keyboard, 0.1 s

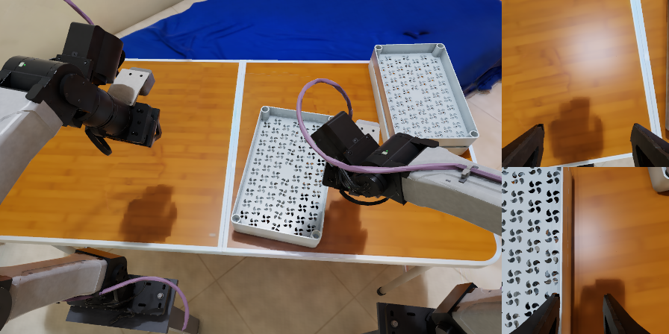R 163 596 325, 9 85 52, 97 4 -23, 29. L -233 501 373, 9 92 39, 97 0 -24, 60. Camera 731, -4 87 50, 100 5 0

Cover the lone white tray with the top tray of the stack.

R> d14 r5 w1 L> x1
